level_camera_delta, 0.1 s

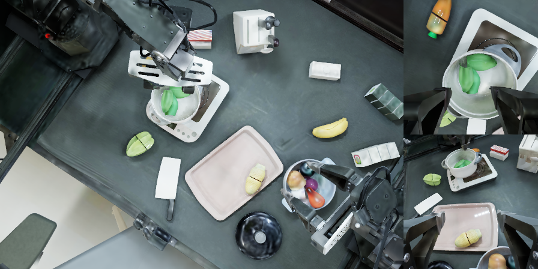R 173 527 -30, -63 54 56, 73 19 65, 65. L -73 602 166, -10 99 3, 99 10 -10, 46. Camera 731, -1 99 10, 100 1 0

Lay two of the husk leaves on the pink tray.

R500500500500500500500 L492525484493502517501
